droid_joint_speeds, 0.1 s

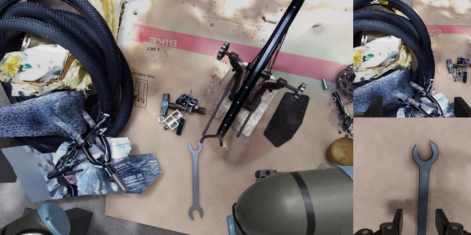R joints -69 -150 -137 5 92 5, 329 -396 51, -17 -5 -98, 27 -96 1, 43. L joints -47 -53 -110 -86 71 39, 375 434 752, 49 -1 -87, 0 -100 1, 87. Camera 381 -141 1217, 17 17 -97, 26 -96 -12

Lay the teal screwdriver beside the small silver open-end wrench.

[0.75, 0.33, 0.03, -0.32, -0.01, 0.01, 0.52, 0.00, 0.00, 0.00, 0.00, 0.00, 0.00, 0.00]
